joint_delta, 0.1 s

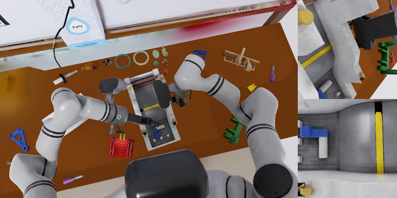R joints 48 104 -109 -81 -133 -102 128, 327 -159 57, 0 0 -100, 99 11 0, 22. L joints -41 -107 97 93 99 93 -207, 231 -34 181, -22 -68 -70, -34 -62 71, 20. Camera 118 7 975, 25 -6 -97, -22 -97 0

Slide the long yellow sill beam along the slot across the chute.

R508510498503498500508478 L500500500500500500500501
